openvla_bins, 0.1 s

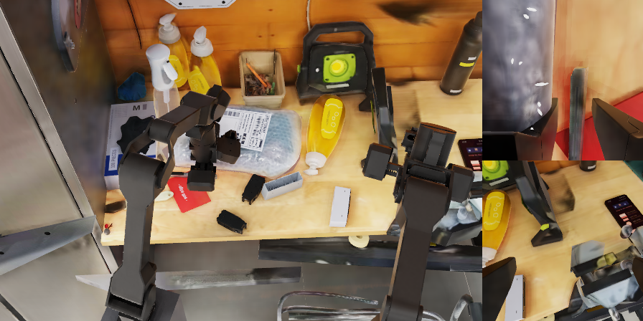R 334 8 1084, 25 -21 95, 94 27 -19, 86. L -87 30 1376, 0 58 81, -5 81 -58, 25. Camera 1175, 0 -56 -83

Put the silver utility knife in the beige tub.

128 128 128 128 128 128 255 128 128 128 128 128 128 75
